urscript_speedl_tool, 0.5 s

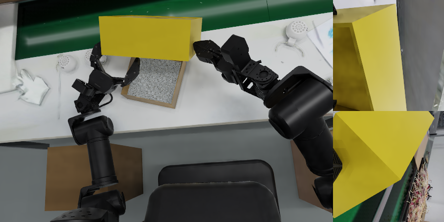R -39 681 333, -66 44 61, 68 -1 74, 0. L -268 691 371, 59 -17 79, 80 20 -56, 108. Camera 857, -19 96 20, 98 20 0

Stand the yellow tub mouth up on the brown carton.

speedl(in_tool([0.001, 0.002, 0.001, 0.00, 0.01, 0.00]), a=5) # right
rq_move(255) # right
speedl(in_tool([0.003, -0.007, 0.022, 0.38, 0.00, -0.06]), a=5) # left
rq_move(0) # left
